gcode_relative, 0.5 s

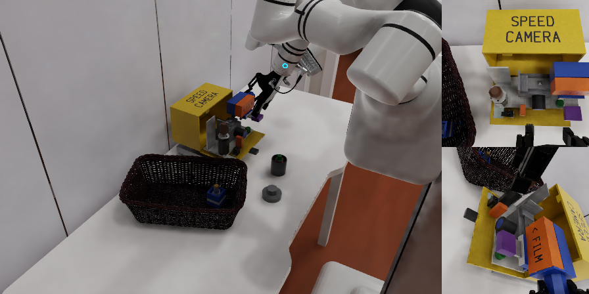R 429 -206 145, 56 61 -56, 72 -2 70, 28. L 339 -85 186, 37 -1 -93, -3 -100 0, 45. Camera -50 783 731, 42 -70 -58, -86 -51 0

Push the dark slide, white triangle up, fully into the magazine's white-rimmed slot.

T1 G91 G1 X0.4 Y6.1 Z0.2 A0.0 B0.0 C0.0 S0.0
T2 G91 G1 X0.0 Y0.0 Z0.0 A0.0 B0.0 C0.0 S44.2
